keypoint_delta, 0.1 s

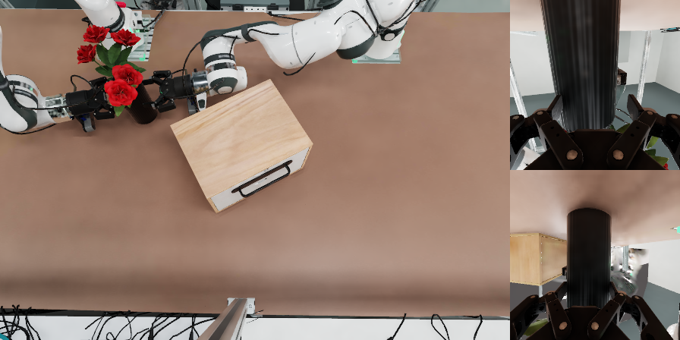R -447 880 580, 95 8 29, -29 0 96, 89. L -387 881 578, -98 1 -19, 19 -2 -98, 89. Camera 1022, -1 94 33, 100 1 0

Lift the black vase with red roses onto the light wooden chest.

R498505488499482492504483494 L489501498499502504500499495
